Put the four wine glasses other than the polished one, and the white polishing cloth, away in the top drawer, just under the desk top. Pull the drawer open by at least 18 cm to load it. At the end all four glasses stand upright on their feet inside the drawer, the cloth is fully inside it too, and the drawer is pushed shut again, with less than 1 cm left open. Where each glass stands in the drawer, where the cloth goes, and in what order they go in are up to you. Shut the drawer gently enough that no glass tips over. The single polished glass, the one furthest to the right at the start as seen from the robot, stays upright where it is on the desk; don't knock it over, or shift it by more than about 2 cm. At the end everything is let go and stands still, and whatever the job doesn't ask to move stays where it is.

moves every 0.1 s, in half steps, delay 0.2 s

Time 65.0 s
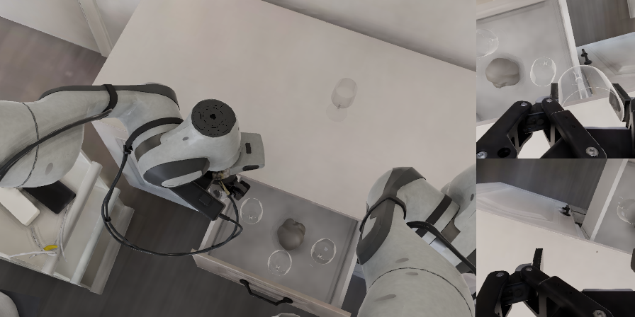C569 R595763308500600499400500507087e525636235 L497776330500600500420500560055e401649296

L537512448
L526506469
L509500492
hold
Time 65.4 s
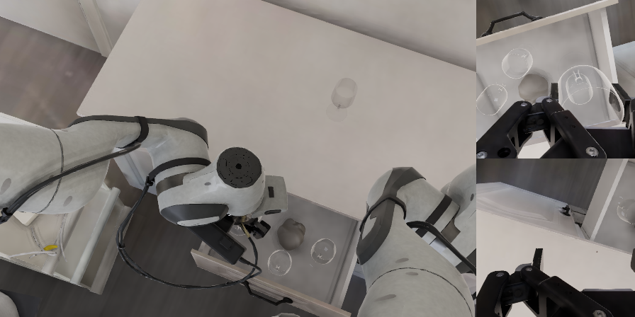C569 R595763308500600499400500507087e525636235 L504779317500600500422500562055e406651294

hold
hold
L503520501
L503540501
L503572501
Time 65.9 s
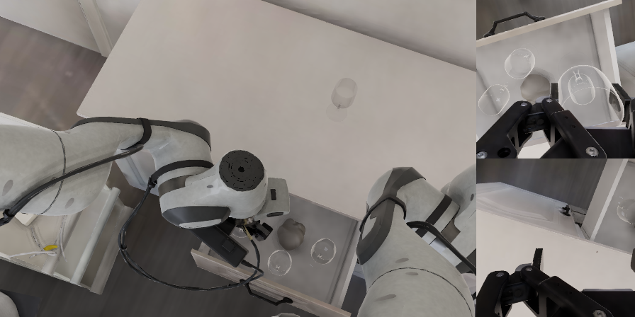C569 R595763308500600499400500507087e525636235 L505779316500600500422500562055e407652294

L504586502
L504594502
L505592501
L505592501
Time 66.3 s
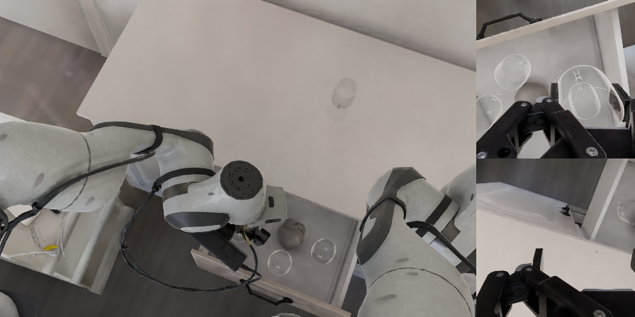C569 R595763308500600499400500507087e525636235 L505794316499600499422500562055e412658298

L505592501
L505590501
L504586502
L504562502
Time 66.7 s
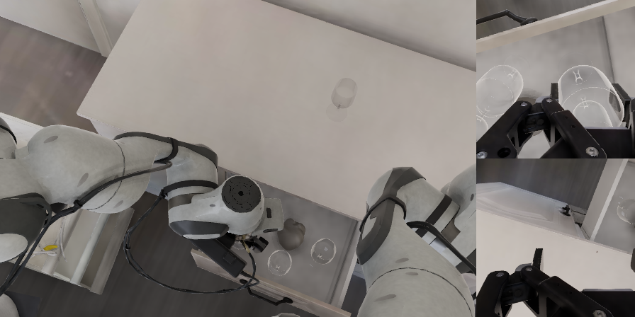C569 R595763308500600499400500507087e525636235 L505816316499600499422500562055e421669303

L504542502
L505522504
L504518502
L504514500
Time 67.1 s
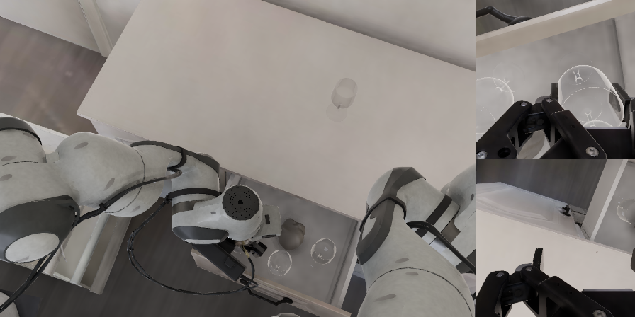C569 R595763308500600499400500507087e525636235 L505826316499600500422500562055e426676304

L503510501
L503504501502502499515
L503502501500502500515
L502502499500500500515
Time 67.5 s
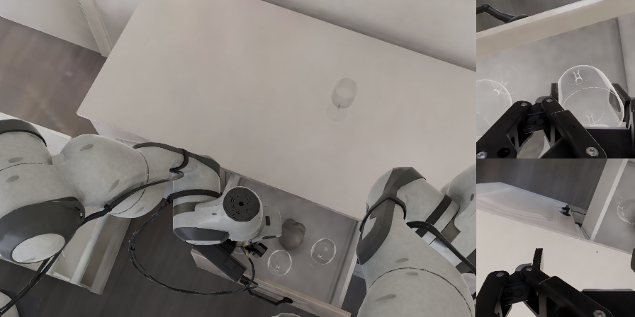C569 R595763308500600499400500507087e525636235 L505828317500600500422500563055e427678305

L500502500500500500510
hold
hold
hold
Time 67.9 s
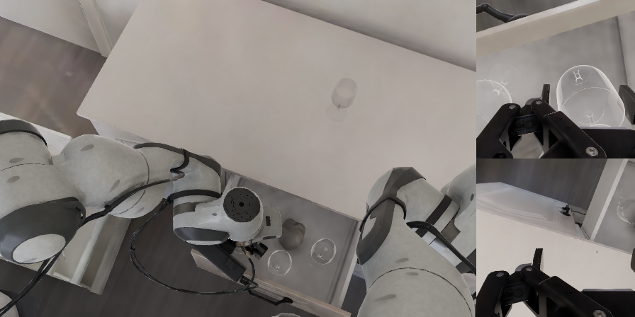C569 R595763308500600499400500507087e525636235 L505828317500600500422500563070e427678304

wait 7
L500478500
L500456500
L497410499
L495384499
L495378499
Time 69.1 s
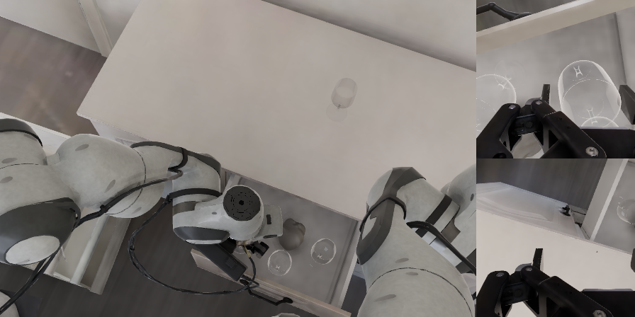C569 R595763308500600499400500507087e525636235 L506820317500600500422500563070e424672303

L494390497
L495430496
L495456499
L497486499
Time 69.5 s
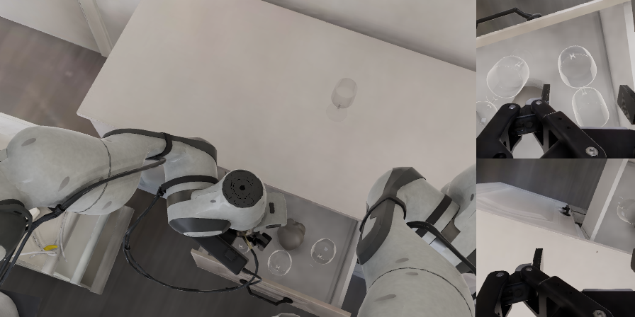C569 R595763308500600499400500507087e525636235 L506799317500600500422500563070e416661299

L497494499
hold
hold
hold
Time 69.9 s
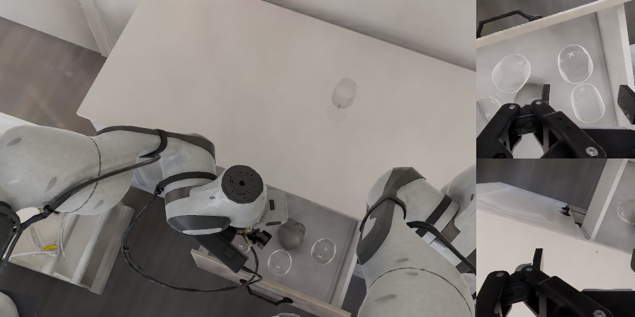C569 R595763308500600499400500507087e525636235 L505796317500600500422500563070e414658298

hold
hold
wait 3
L486502487504500500460
L471504475507500500460
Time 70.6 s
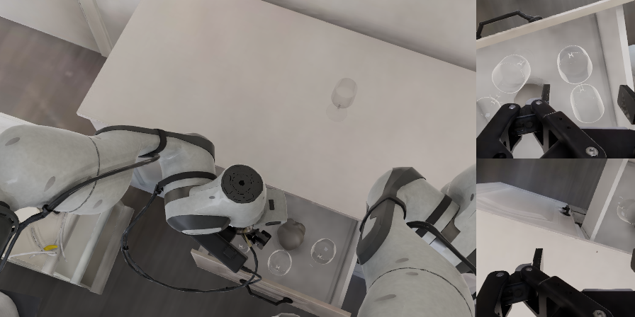C569 R595763308500600499400500507087e525636235 L505795316500600500422500563070e413657297

L444506447516500500460
L425506435521502500460
L410514421525502499460
L408522422527500498460
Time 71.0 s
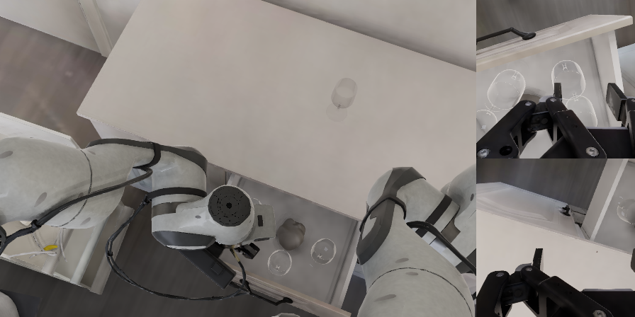C569 R595763308500600499400500507087e525636235 L497796309499600507423495563045e412654292

L434566443520500498470
L460602463510500497479
L489614493502500499488
L502598503
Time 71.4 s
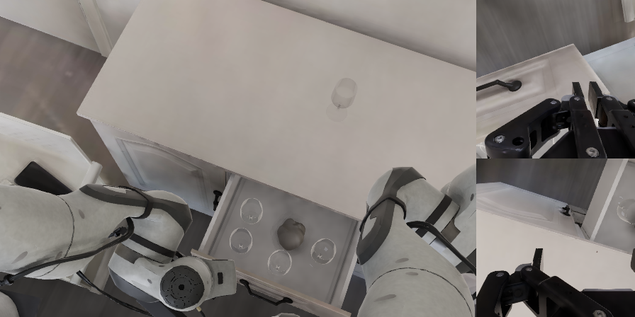C569 R595763308500600499400500507087e525636235 L480805294499598522423485563008e411650281

L520544523
L522514538
L517500541
L511502531502500499500
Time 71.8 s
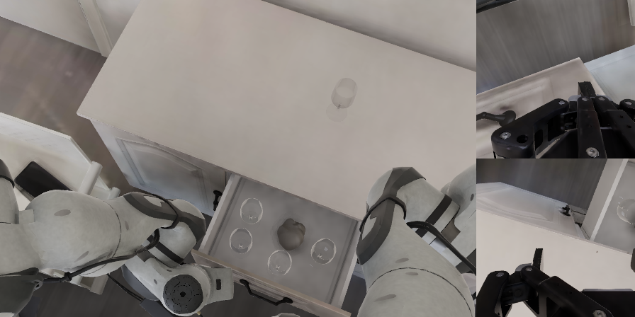C569 R595763308500600499400500507087e525636235 L481820297499597522423485563000e423660284

L510506517503500498500
L515502517
L518502536508502498500
L524502553511502496500
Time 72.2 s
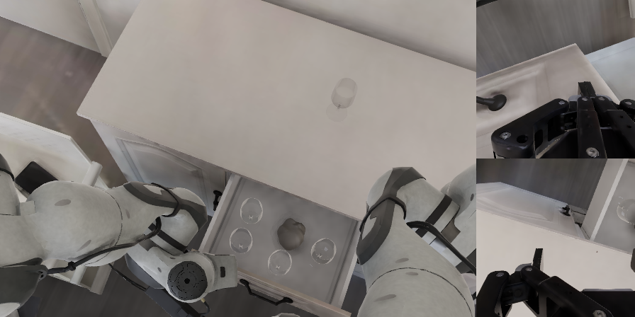C569 R595763308500600499400500507087e525636235 L482820301500597524423485562000e424661285

L532502574515502494500
L535500579517502493500
L537500583517502493500
L537500583518502492500
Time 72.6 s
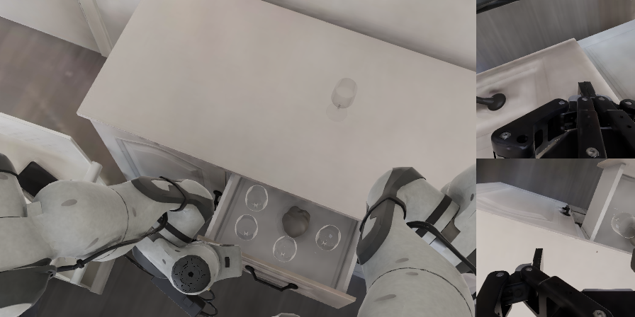C569 R595763308500600499400500507087e525636235 L486821311502595530424482562000e426663285

L537500580517502493500
L537500580517502493500
L537500580517500493500
L537500583518502492500
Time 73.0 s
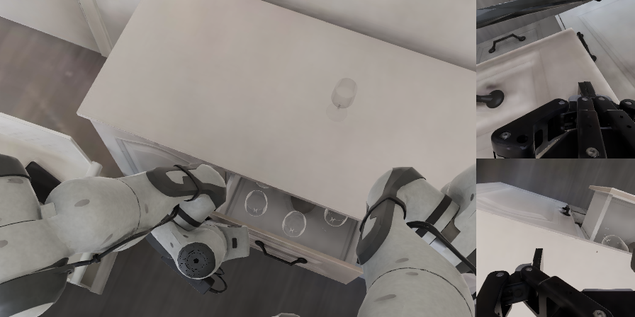C569 R595763308500600499400500507087e525636235 L493821329507590542423478561000e430669285

L536500578517502493500
L536500578517502493500
L531498565511502496500
L526498552
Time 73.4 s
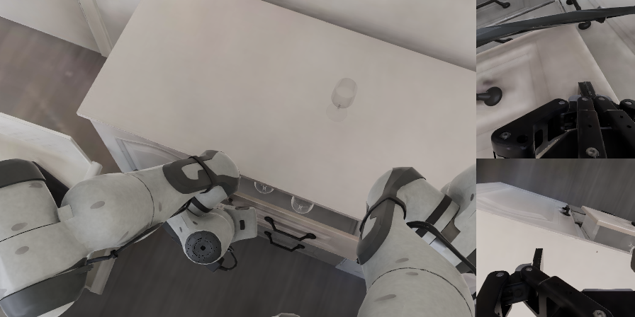C569 R595763308500600499400500507087e525636235 L499821345512585552423475558000e433674286

L516498532
L512502525
L510502522
L512502521
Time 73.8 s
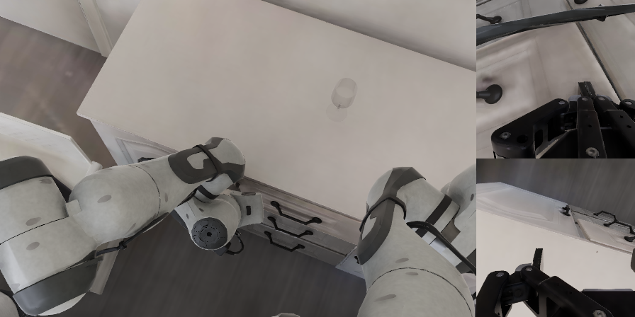C569 R595763308500600499400500507087e525636235 L502820352513584553423475558000e435677289

L508502514
L507502508
L496494486
L491488468
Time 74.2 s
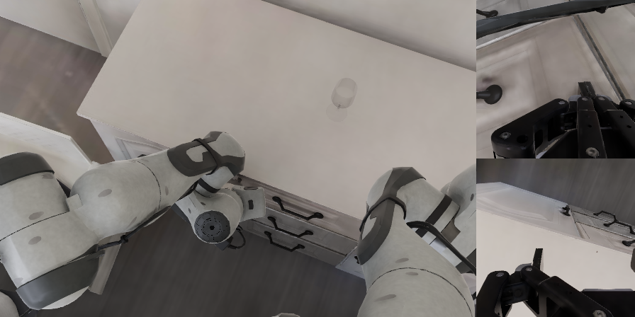C569 R595763308500600499400500507087e525636235 L503820354513584553423475558000e434677289

L477470453500500500540
L471454454502500499540
L463434464500500500540
L460426470500500500540
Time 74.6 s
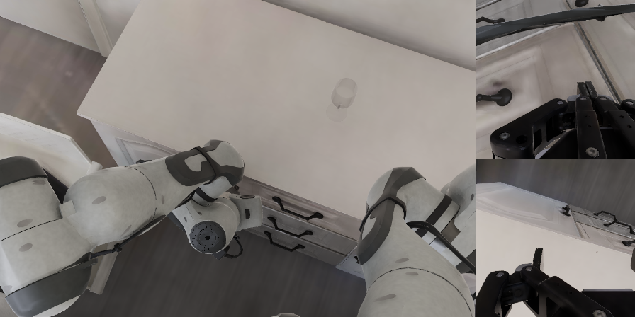C569 R595763308500600499400500507087e525636235 L500817348513584553423475558007e432673287

L468440481500500500540
L479462487501500502540
L493490495501500502540
L498498497500500500540
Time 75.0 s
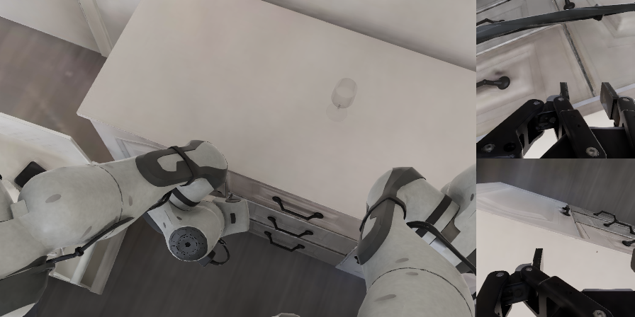C569 R595763308500600499400500507087e525636235 L493803342513584553423475559046e424660283

L500500500500500500533
L500500500500500500524
L500498500502500499516
L502498499502500499507
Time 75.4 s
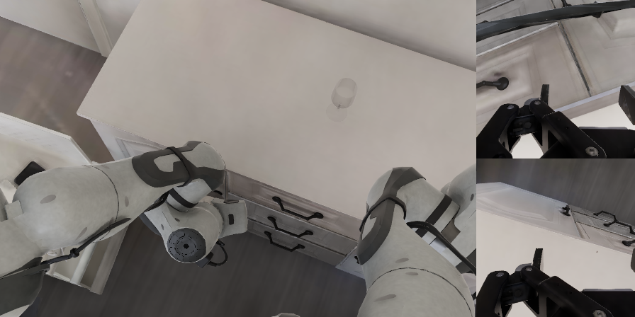C569 R595763308500600499400500507087e525636235 L493803342513584553423475558081e423659282

L502498499
L500500500
hold
hold
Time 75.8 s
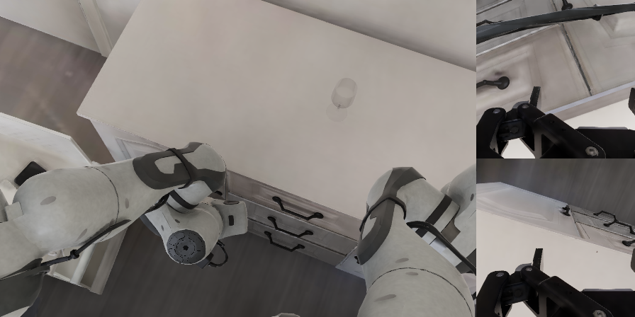C569 R595763308500600499400500507087e525636235 L493803342513583554423475558088e423659282

hold
hold
hold
hold
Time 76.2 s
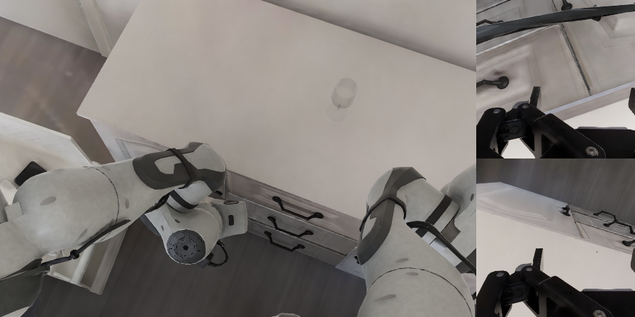C569 R595763308500600499400500507087e525636235 L493803342513583554423475558088e423659282

hold
hold
hold
hold
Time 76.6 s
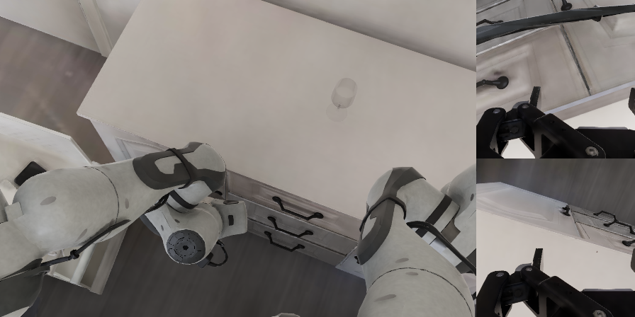C569 R595763308500600499400500507087e525636235 L493803342513583554423475558088e423659282

hold
hold
hold
hold
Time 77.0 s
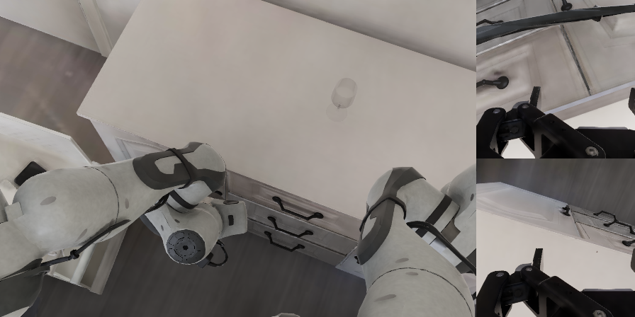C569 R595763308500600499400500507087e525636235 L493803342513583554423475558088e423659282

hold
hold
hold
hold
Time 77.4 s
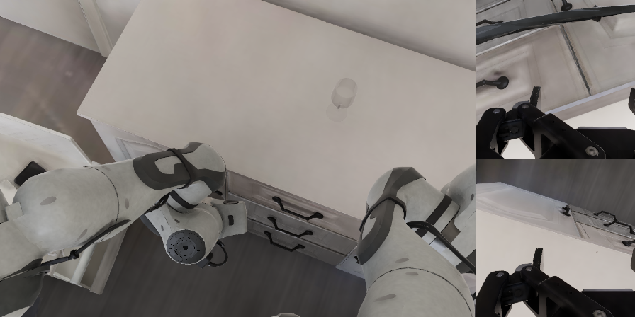C569 R595763308500600499400500507087e525636235 L493803342513583554423475558088e423659282

done
